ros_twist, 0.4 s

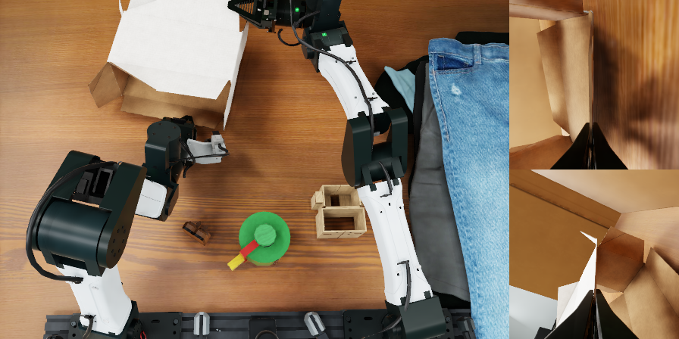R 612 53 163, 14 99 -1, 38 -6 -92, 2. L 427 153 25, 86 -16 -48, -47 10 -88, 3. Camera 29 35 866, 32 -3 -95, -1 -100 2

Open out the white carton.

right_twist: {linear: {x: -0.001, y: 0.001, z: -0.001}, angular: {x: 0.00, y: 0.00, z: 0.02}}
right_gripper: {position: 0.000}
left_twist: {linear: {x: 0.000, y: 0.008, z: -0.002}, angular: {x: 0.00, y: -0.01, z: -0.02}}
left_gripper: {position: 0.025}
